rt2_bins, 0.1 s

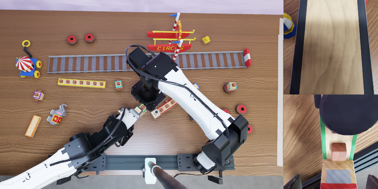R 214 -2 206, -19 18 -97, -70 -72 0, 48. L 156 47 158, 50 -50 -71, -70 -72 1, 31. Camera 40 21 912, 28 -2 -96, 0 -100 2

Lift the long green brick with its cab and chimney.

0 131 121 134 126 122 124 128 128 127 130 124 131 129 255
